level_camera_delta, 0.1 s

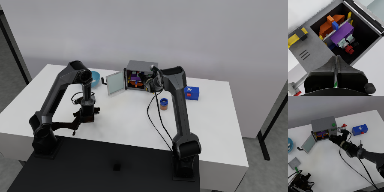R 5 747 1023, -23 45 86, -73 -67 15, 0. L -337 861 880, -27 57 78, -94 0 -34, 20. Camera 888, 0 65 76, 100 0 0

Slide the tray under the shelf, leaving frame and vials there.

R500500500 L497502500500498500480
